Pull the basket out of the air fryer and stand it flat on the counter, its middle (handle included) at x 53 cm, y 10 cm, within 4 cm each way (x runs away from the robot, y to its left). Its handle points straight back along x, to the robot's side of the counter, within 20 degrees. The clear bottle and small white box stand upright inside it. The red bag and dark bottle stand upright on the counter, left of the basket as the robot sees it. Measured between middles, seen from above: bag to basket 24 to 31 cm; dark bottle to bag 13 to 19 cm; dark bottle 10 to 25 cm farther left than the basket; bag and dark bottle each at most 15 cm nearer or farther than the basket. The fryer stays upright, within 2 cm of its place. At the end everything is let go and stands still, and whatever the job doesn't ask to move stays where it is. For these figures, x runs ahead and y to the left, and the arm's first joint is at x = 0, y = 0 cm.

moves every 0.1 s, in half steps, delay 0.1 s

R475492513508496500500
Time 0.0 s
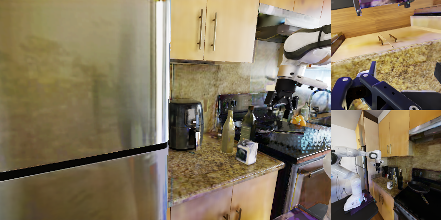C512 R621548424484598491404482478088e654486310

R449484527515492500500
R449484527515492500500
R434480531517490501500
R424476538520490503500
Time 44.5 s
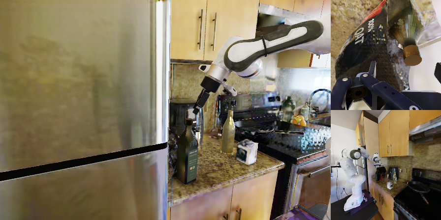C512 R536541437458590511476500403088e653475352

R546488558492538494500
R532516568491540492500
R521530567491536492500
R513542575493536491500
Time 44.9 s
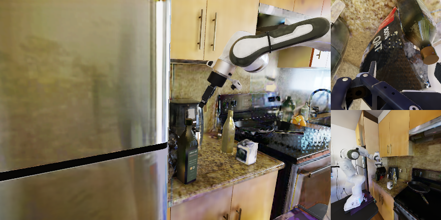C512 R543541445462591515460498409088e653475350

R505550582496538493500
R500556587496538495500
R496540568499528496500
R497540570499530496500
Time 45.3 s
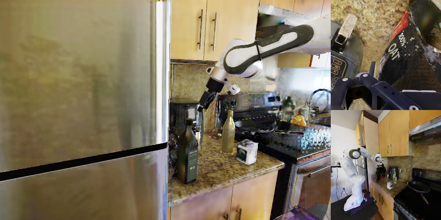C512 R545549455467593519445497416088e646474353

R499542575499532496500
R503548584496536495500
R501536568497528497500
R500540573499530496500
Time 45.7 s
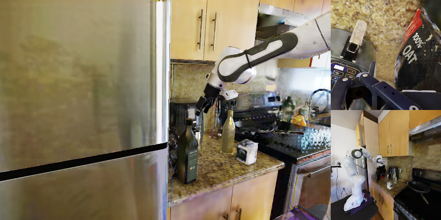C512 R546556463472593521434497425088e639474357

R499544577499532496500
R501552585497536497500
R501538570499528496500
R500542575499528496500
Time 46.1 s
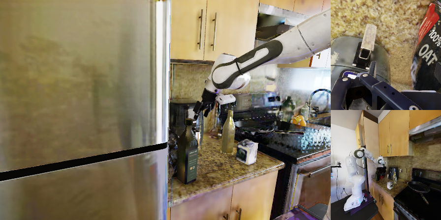C512 R547563472477594524424498435088e631474362

R501544577499532496500
R503550582497534497500
R501538568499528496500
R500536565499526496500
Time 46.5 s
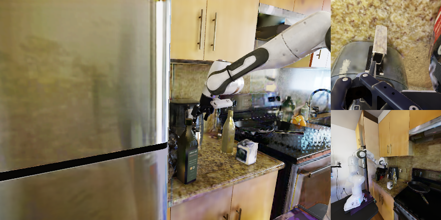C512 R549570480482595525416499445088e624476367

R497532557499524498500
R501528554499522498500
R502526549500520500500
R500520544500518500500
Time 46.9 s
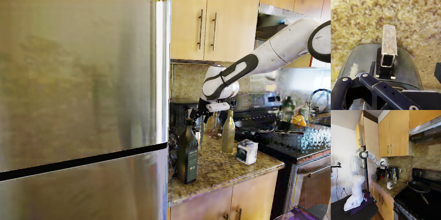C512 R550575485486596526412500453088e619478371

R498516538500516500500
R497512532500514500500
R496510530501512502500
R498510530501512502500
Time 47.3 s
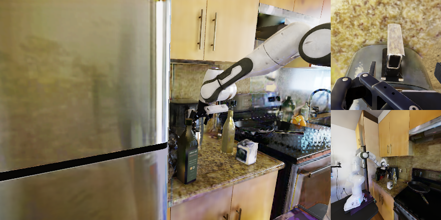C512 R550578488488596527409501458088e616479373

R498510530501512502500
R498510528501512502500
R496506524499510502500
R495502520499508502500
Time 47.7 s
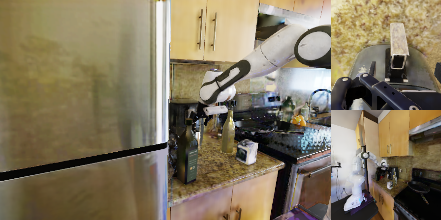C512 R551580490489596527408501460088e614480374

R494498516499506502500
R494498514499506502500
R493498512499506502500
R493498510499506502500
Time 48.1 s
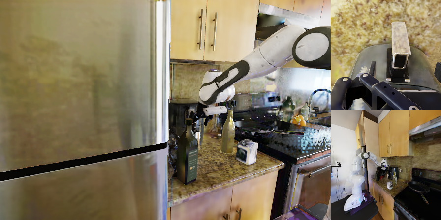C512 R551580491490596527408501461088e613480375

R494498508
R495500505
hold
hold
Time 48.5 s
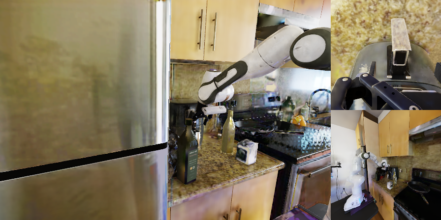C512 R550580493489595528407500463088e613481376

R501500496
R500498494
R501498496
R501498496
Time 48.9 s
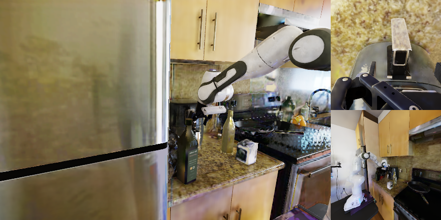C512 R550580493489596527407500463088e612481376

R501498496
R501498496
hold
hold
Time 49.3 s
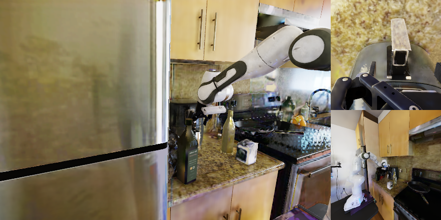C512 R550580493489596527407500463088e612481376

hold
hold
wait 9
R497528505500500500489
R494548514500500500489
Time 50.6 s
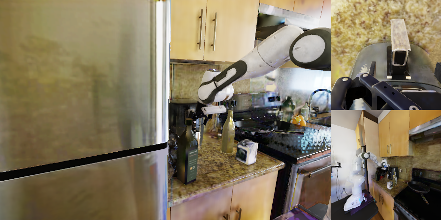C512 R550580492490596527407500463086e612481376

R492548517502500499491
R487554527502498501494
R486554531504498501494
R484554532505496503495
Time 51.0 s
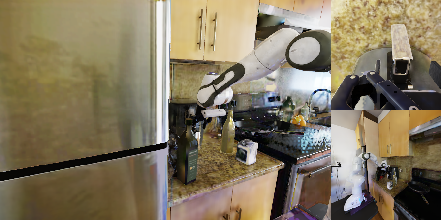C512 R550586492490596525406500465070e610482377

R485548534504496501500
R488536530504494501500
R490528530504494501500
R488524532505494503500
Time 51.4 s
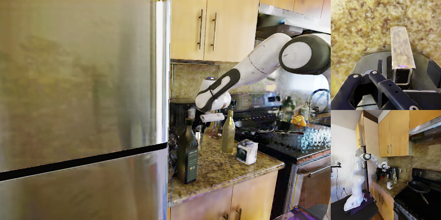C512 R550592493491596525406500465071e607484379

R488524532505494503500
R488526532505496503500
R488528532504496501500
R488528532504494501500
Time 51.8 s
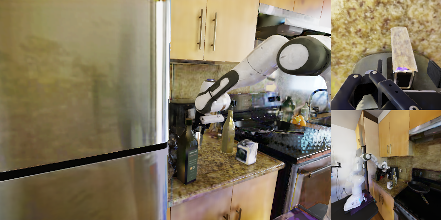C512 R549594493490596525406500465071e606485380

R488522532504494501490
R488516532504494501490
R488510530505494503492
R488508530505494503500
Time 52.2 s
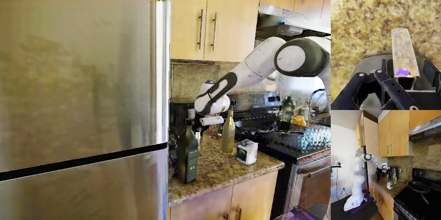C512 R549596494491596525406500465060e606486381

R489508528505496503500
R489508528504496501500
R493510525
R493508519
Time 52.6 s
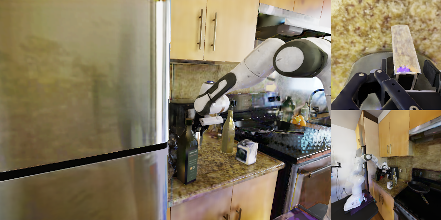C512 R549596496490596526407500464060e605487382

R494504510
R497500503
R498498499500500500486
R501496498500500500486
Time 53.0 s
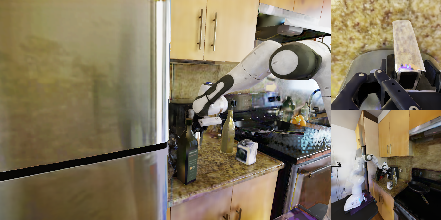C512 R548597498490596527407500463058e604488384

R503496495500500500488
R503498495
R503498495
R503498495
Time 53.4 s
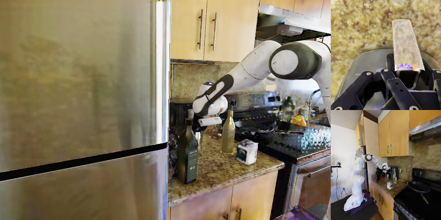C512 R548597498490596527407500463046e604488384

R503498495
R503498495
R503498495
R503498495
R503498495
R503498495500500500460
R503498495500500500460
R503500495500500500460
R503500495500500500466
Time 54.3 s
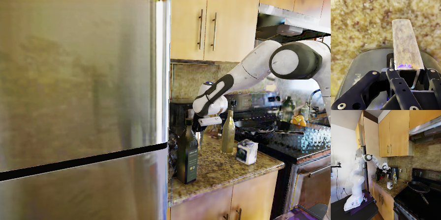C512 R548597498489596527407500463032e604488384

R503500495500500500469
R503500495500500500469
R501500498500500500469
hold
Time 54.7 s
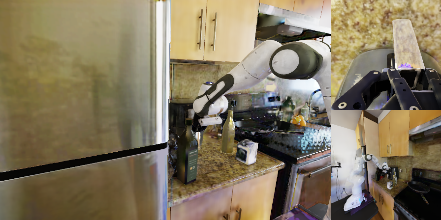C512 R548597498489596527407500463032e604487383

hold
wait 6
R509500479
R516500460
R527500434
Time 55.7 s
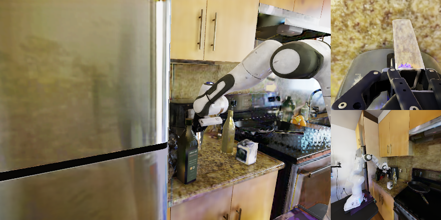C512 R548597496489595528407500463032e605486382

R536500413
R537498412
R540498406
R542496405
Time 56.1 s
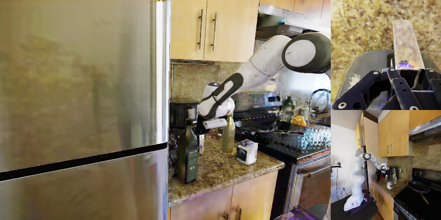C512 R553597485490596527408501462032e611482377

R539494412
R539492412
R539488412
R535484419
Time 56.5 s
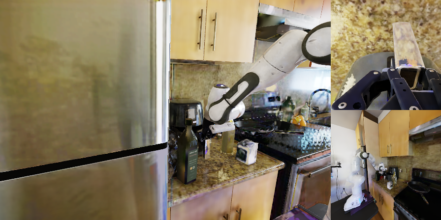C512 R558599471491596526408502462032e619478370

R535478419
R533474420504502505490
R529472427504502505490
R529470425504502507490
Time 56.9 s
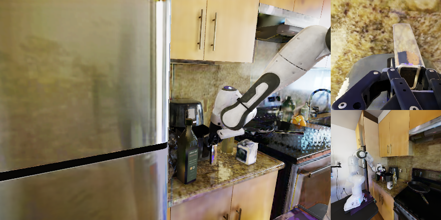C512 R564601458492596525408502461032e629475364

R529468427504504507490
R523466448506504507490
R521468459506504507490
R520472469508504506490
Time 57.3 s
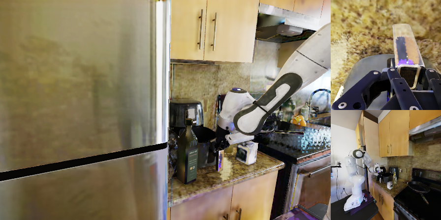C512 R568601445491597524408501461032e638474358

R515472485508506506490
R512476492508506506490
R510478499508506506490
R511482501507506504490
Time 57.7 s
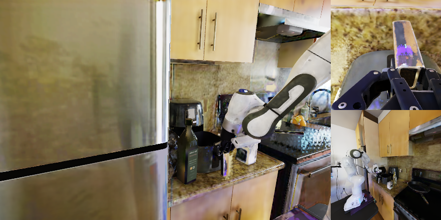C512 R571602439490597524408500460032e642474354

R508484506507506504490
R508488506505506503490
R508490506505506503490
R510494506505506503490
